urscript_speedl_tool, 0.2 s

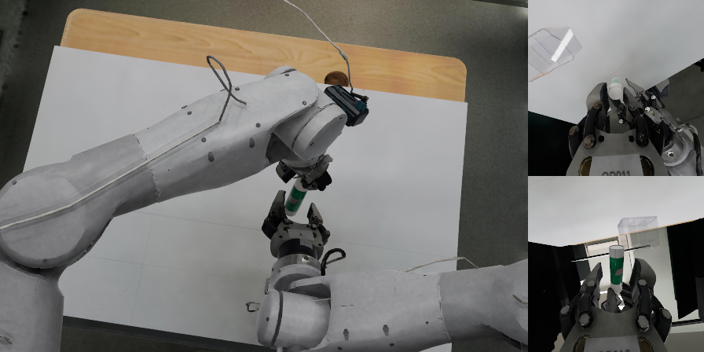R 50 1029 248, 1 61 79, -97 -19 15, 49. L 64 982 281, 10 99 -5, 70 -11 -71, 25. Camera 1158, 0 96 28, 100 0 0

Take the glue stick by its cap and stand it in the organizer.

speedl(in_tool([0.009, -0.002, -0.148, 0.00, 0.02, 0.03]), a=5) # right
rq_move(154) # right
speedl(in_tool([0.070, -0.125, -0.100, 0.27, 0.61, -0.35]), a=5) # left
rq_move(232) # left
